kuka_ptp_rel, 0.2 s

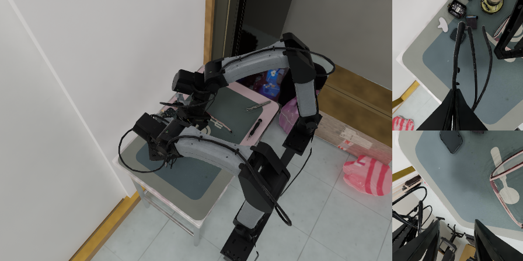R joints 34 112 88 -43 -30 71, 333 90 108, 1 60 -80, -52 -68 -52, 46. L joints 0 89 70 -51 13 46, 348 192 127, 32 -22 -92, -73 -67 -10, 5. Camera 26 499 970, 28 -43 -86, -83 -55 0

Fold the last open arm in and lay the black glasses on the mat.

R: PTP_REL {A1 -1.09, A2 -2.93, A3 0.12, A4 -3.78, A5 2.64, A6 -4.13}
R: GRIP(46.8)
L: PTP_REL {A1 -0.10, A2 -0.90, A3 -1.25, A4 1.15, A5 -0.35, A6 0.06}
L: GRIP(0.0)
